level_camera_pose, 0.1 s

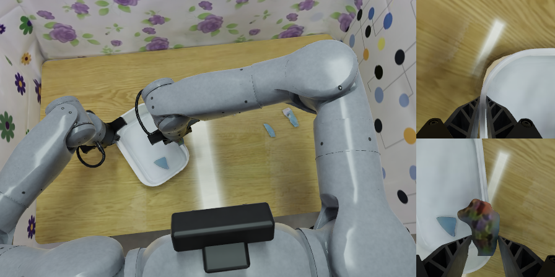R -87 848 240, 1 100 1, 88 -1 47, 29. L -276 902 240, 10 99 8, 81 -13 57, 5. Camera 960, 0 96 27, 100 0 0
R478712310501600501588499547029 L431726310510599508581487557005

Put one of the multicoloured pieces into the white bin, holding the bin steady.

R470717307500600499590501544022 L431726310510599508581487557000
